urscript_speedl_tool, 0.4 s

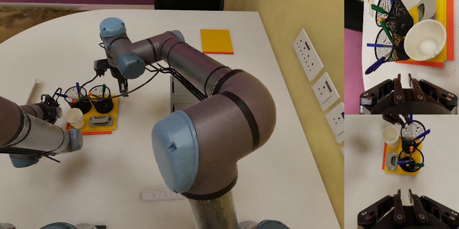R -176 724 569, -3 100 0, -15 0 99, 26. L -486 807 529, -3 77 64, 5 64 -76, 26. Camera 857, 2 85 53, 100 -3 0

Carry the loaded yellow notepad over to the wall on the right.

speedl(in_tool([0.032, -0.001, 0.137, 0.00, 0.00, -0.02]), a=5) # right
rq_move(180) # right
speedl(in_tool([0.000, 0.000, 0.000, 0.00, 0.00, 0.00]), a=5) # left
rq_move(180) # left
